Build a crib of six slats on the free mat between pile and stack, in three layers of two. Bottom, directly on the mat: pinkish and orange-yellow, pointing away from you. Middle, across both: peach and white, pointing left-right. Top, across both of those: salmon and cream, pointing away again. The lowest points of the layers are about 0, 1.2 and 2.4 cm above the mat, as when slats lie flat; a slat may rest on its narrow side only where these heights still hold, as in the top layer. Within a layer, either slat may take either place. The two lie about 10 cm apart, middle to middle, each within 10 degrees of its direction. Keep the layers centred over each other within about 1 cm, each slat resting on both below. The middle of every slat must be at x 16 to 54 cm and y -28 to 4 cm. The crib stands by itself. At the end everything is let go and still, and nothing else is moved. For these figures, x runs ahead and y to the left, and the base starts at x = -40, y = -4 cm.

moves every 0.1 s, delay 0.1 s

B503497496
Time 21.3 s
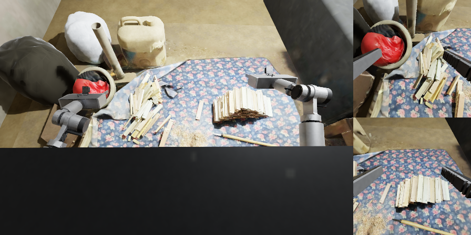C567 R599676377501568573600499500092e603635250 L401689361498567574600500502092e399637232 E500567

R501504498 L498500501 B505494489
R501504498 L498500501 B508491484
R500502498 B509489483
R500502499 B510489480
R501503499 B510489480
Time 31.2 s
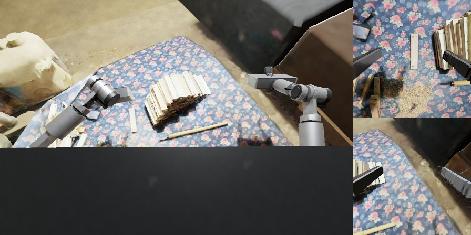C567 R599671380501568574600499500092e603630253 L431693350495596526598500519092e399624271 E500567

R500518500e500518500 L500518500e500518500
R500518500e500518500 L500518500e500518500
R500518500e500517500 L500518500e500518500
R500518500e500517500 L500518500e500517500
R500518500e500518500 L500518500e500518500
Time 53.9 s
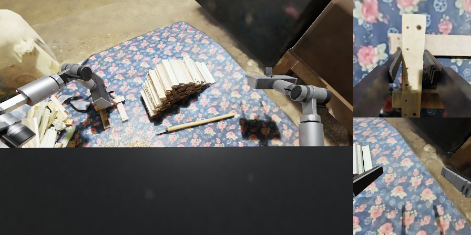C567 R595670379500568573600500500092e599628253 L413707362523597510542500409030e379602291 E500567

hold
L500501500500500500514
L500501501500500500514
L500500500500500500512
hold
hold
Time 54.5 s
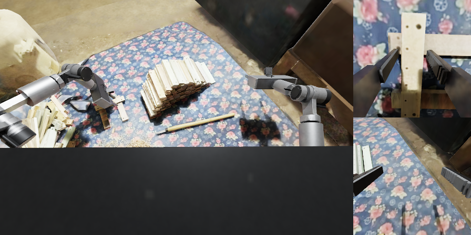C567 R595670379500568573600500500092e599628253 L413707362523597510542500409043e379602291 E500567

hold
hold
L500494500
L500488500
L498480499499495501500
L495475497498490503500
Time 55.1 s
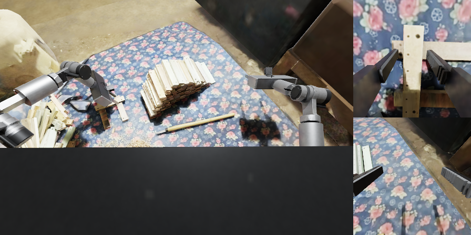C567 R595670379500568573600500500092e599628253 L414702363524596511544500410043e377602290 E500567

L483482486498488504500
L471491475498487504500
L459499464497485505500
L455500460497483506500
L453501458497482506500
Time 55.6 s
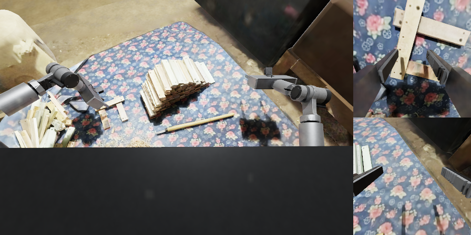C567 R595670379500568573600500500092e599628253 L402695351514598512565500424043e363602280 E500567

L454501459497482506500
L453501458497482506500
L454500458497482506500
L454500458496482506500
L454500458497482506500
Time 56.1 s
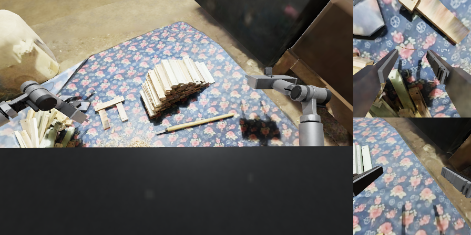C567 R595670380500568573600500500092e599628253 L378695329500600509587504451043e347601262 E500567

L458500462497483505500
L462501465497485504500
L475500477498490503500
L485501485499494502500
L493501493
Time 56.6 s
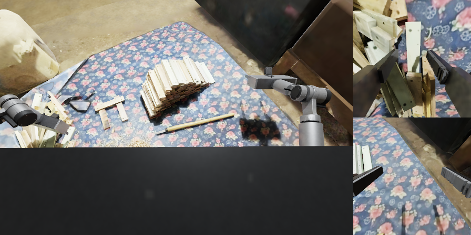C567 R595670380500568573600500500092e599628253 L359694313490599503596511475043e338595251 E500567

L498501497
hold
hold
L503501497500500502500
L506501495
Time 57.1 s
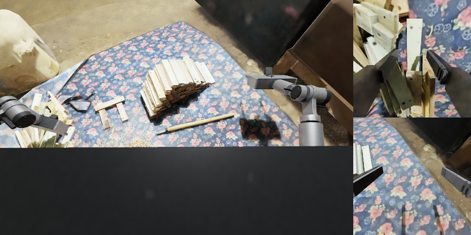C567 R595670380500568573600500500092e599628253 L359694312489599503597511477043e338595250 E500567

L506508494501500504500
L504514494501499505500
L503515495500499504500
L501512498501499504500
L501506499
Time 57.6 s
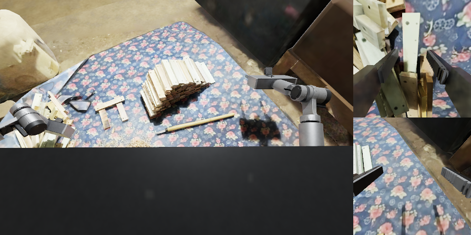C567 R595670380500568573600500500092e599628253 L361699310482598504596518479043e341600249 E500567

L501502499
hold
hold
L499503501501501499500
L498506503503501498500
L496511502502500497500
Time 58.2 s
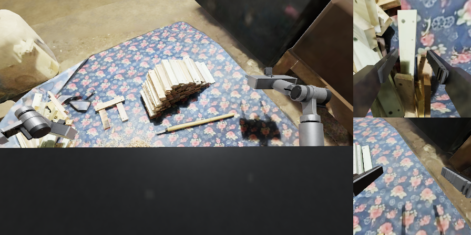C567 R595670380500568573600500500092e599628253 L362701309482598506596519479043e342601248 E500567

L494514501
L495513501500500498500
L498511501
L499508500500500498500
L500506500
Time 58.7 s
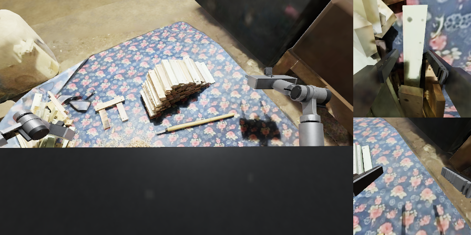C567 R595670380500568573600500500092e599628253 L358707310485599507596516478043e342601247 E500567

L499505500
L500504500499500499500
L501503500499501497493
L501502500499501496493
L500501500499502496492
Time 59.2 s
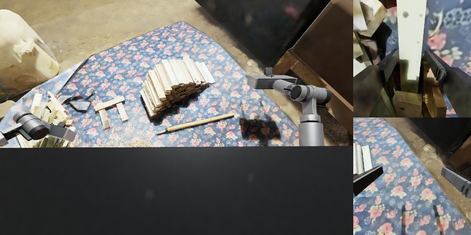C567 R595670380500568573600500500092e599628253 L359709309489599506597512478038e342601247 E500567

L500501500499502496495
L500501500499501495500
L500501500499501495500
L500500500499501498468
L500500500500500500468
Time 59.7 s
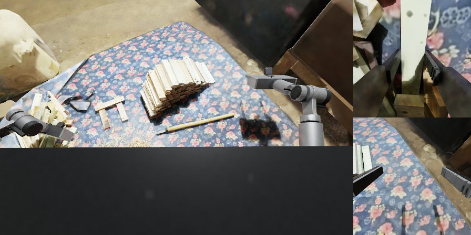C567 R595670380500568573600500500092e599628253 L359710309497600504597504475031e340599248 E500567

L500500500500500500470
L501501499500500500470
L501500501500500500470
L500500500
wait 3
L500497501503500500490
L501494502507500499490
L501493501509500499490
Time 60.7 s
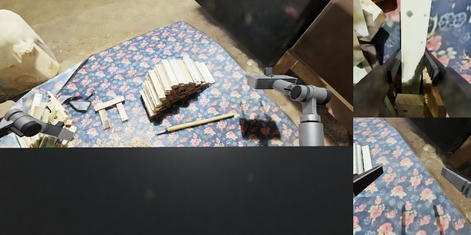C567 R595670380500568573600500500092e599628253 L360709310498600507597504475030e340598246 E500567

L500492501510500500490
L501491503509500501490
L501492504509500501490
L504492511508500500490
L507493515506500500490
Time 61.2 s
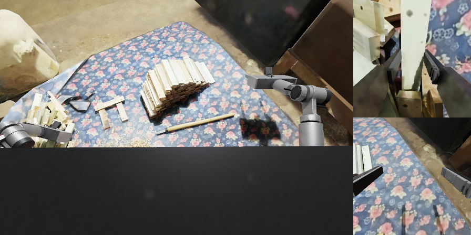C567 R595670380500568573600500500092e599628253 L360704313497597524597509477030e337597238 E500567

L510495520497500500490
L512499521488501499490
L513498529488501498490
L515499531490500497490
L514500525493500497490
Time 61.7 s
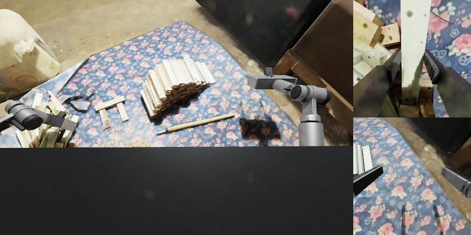C567 R595670379500568573600500500092e599628253 L364703324498599513597505475030e341599251 E500567

L511500519495500497490
L506501509497500499490
L502499504
hold
hold
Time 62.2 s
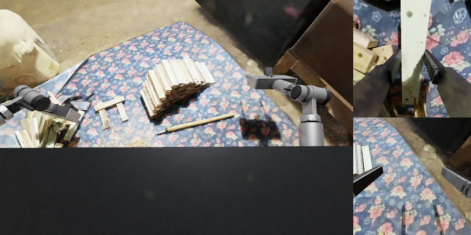C567 R595670379500568573600500500092e599628253 L368703330501600507597500475030e347601262 E500567

hold
L507498501500503500490
L513496502500506500490
L528491505500514500490
L541487507499522501490
L553489509499526501490
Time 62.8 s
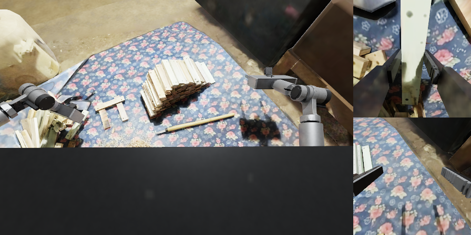C567 R595670380500568573600500500092e599628253 L376701331502600505592501460030e350602265 E500567

L558492510499527501490
L561496511499527500490
L561500511499526500490
L558503510499524500490
L554504510500523501490e545513517
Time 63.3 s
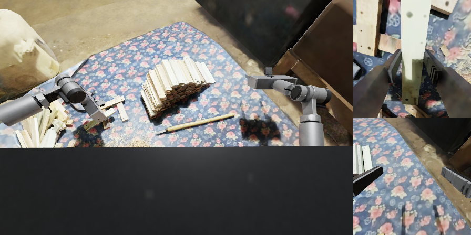C567 R595670379500568573600500500092e599628253 L407699336503600502562500421030e364605278 E500567

L536511507500515501490e537515506
L520518502500508500490
L507516501500504500490
L503512500
L501509500e510509494
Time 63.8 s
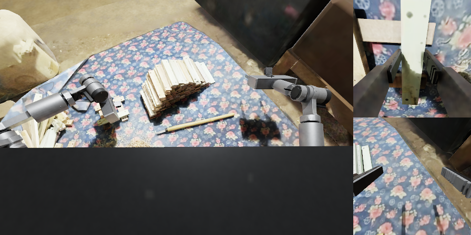C567 R595670379500568573600500500092e599628253 L419705339501600501544500410030e378610283 E500567

L500507500e509509493
L501504499
hold
hold
hold
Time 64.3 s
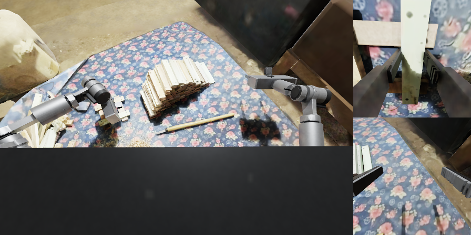C567 R595670379500568573600500500092e599628253 L420707339502600502544501410030e380612281 E500567

L500501500500500500514
L500501500500500500514
L500500500500500500511
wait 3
L499494500
L500487500
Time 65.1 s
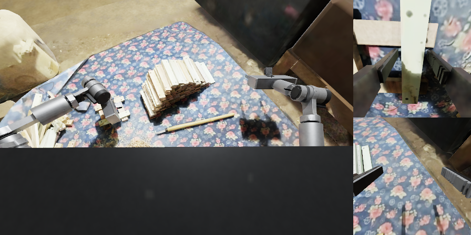C567 R595670379500568573600500500092e599628253 L420707339502600502543501410043e380612281 E500567

L499479498501493499500
L498474496502486499500
L493480480503483498500
L488488463503481498500
L484495448503478498500
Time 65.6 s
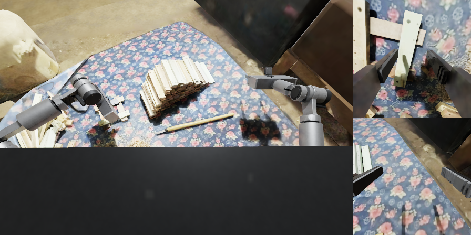C567 R595670379500568573600500500092e599628253 L420696333505600506562502421043e373614273 E500567

L483498442504476498500e476517435
L481500438504476498500e480514429
L482499439504475498500
L482499438504475498505
L483499438504475498505
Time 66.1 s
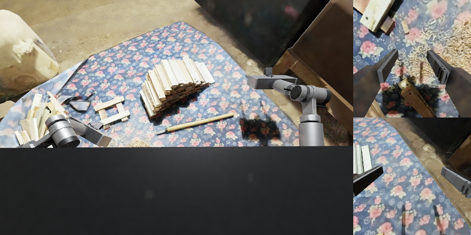C567 R595670379500568573600500500092e599628253 L412693304504599516591503458044e363619239 E500567

L482498438503475498500
L483498438503475498500
L485498443503477498500
L486499447503480498500
L490499463502486499500
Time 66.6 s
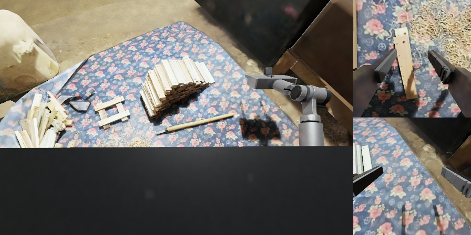C567 R595670380500568573600500500092e599628253 L402692274498597524600502502047e363612200 E500567

L494500476501492499500
L498500491501496499500e499492489
L500501496
hold
hold
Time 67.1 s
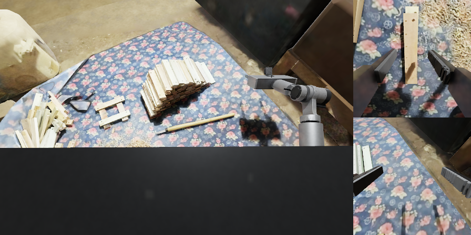C567 R595670380500568573600500500092e599628253 L400692265497597525599500514047e365605187 E500567

hold
L499509501500499500500
L498517501500498500500
L498528501
L499536501500498500500
L500527501
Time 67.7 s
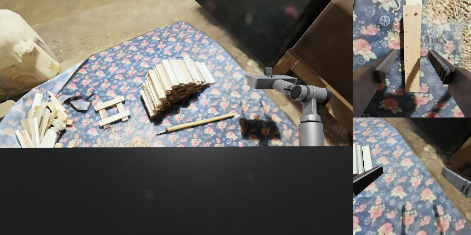C567 R595670380500568573600500500092e599628253 L400701265496597525599500515047e366607188 E500567

L501515501
L500506501500500500460
L500502500500500500460
L500500500500500500462
L500500500500500500470
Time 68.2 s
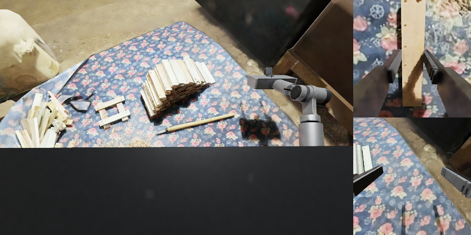C567 R595670380500568573600500500092e599628253 L400706265495597525599500516030e367608189 E500567

L500501500500500500470
L500501500500500500470
L500492499
L500484500
L499482500
L499482499
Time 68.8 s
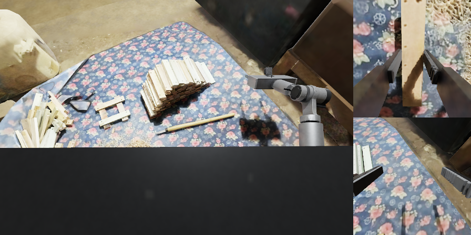C567 R595670380500568573600500500092e599628253 L400702267496596526598499517030e367608189 E500567

L500490499
L500498499
hold
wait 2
L500499507
L499498514500499500490
